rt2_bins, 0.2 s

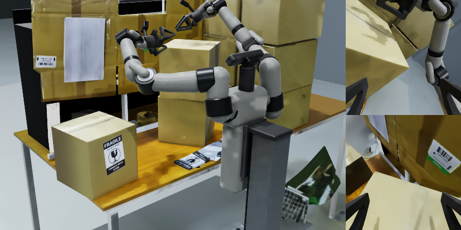R 594 -177 594, 50 69 -52, 80 -60 -4, 88. L 471 -18 565, -7 -100 -3, -68 3 74, 90. Camera -981 1166 885, 72 -60 -34, -64 -77 0

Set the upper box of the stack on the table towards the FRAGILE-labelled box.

0 124 83 117 130 139 103 3 129 107 130 151 118 137 2
